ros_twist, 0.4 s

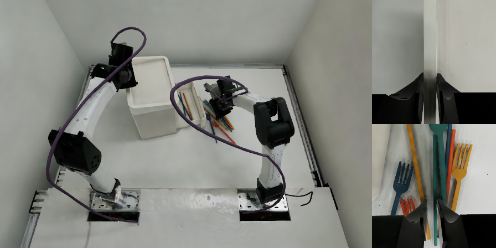R 408 -152 23, 32 23 -92, 57 -82 -1, 11. L 415 254 262, 69 18 -70, 25 -97 0, 15. Camera -175 12 950, 50 0 -87, 1 -100 0

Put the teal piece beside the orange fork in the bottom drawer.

right_twist: {linear: {x: 0.001, y: -0.001, z: -0.026}, angular: {x: 0.00, y: 0.00, z: 0.00}}
right_gripper: {position: 0.011}
left_twist: {linear: {x: 0.000, y: 0.001, z: 0.001}, angular: {x: 0.00, y: 0.00, z: 0.00}}
left_gripper: {position: 0.000}
